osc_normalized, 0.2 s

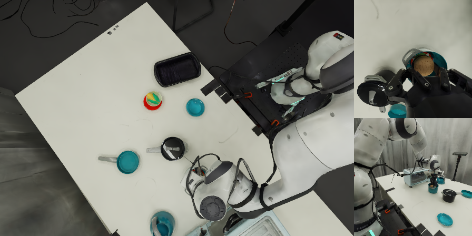R 642 48 62, -2 0 -100, 50 87 -1, 62. Camera 608 -155 869, -9 -11 -99, -78 62 0

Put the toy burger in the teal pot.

[-0.001, 0.003, -0.003, 0.000, 0.000, 0.000, 0.50]
